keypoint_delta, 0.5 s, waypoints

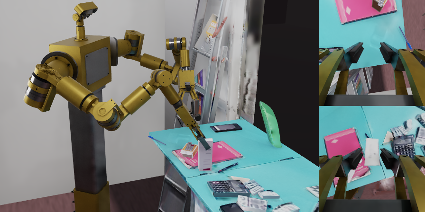R 206 732 1519, 56 83 2, 5 0 -100, 49. L 154 731 1903, 6 94 -34, -98 0 -18, 46. Camera 860, 0 34 94, 100 0 0

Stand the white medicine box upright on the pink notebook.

R500500500501500478499501521 L500500500495500499504500500
